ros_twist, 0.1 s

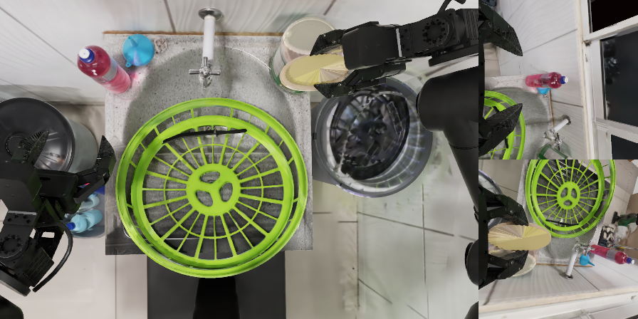R 489 -197 211, 4 47 -88, 97 18 14, 52. L 382 245 201, 81 -7 -58, -11 -99 -3, 95. Camera 308 -10 853, 2 -6 -100, -1 -100 6

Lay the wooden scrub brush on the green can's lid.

right_twist: {linear: {x: 0.087, y: -0.030, z: -0.057}, angular: {x: 0.02, y: -0.01, z: 0.07}}
right_gripper: {position: 0.011}
left_twist: {linear: {x: 0.000, y: 0.000, z: 0.000}, angular: {x: 0.00, y: 0.00, z: 0.00}}
left_gripper: {position: 0.095}
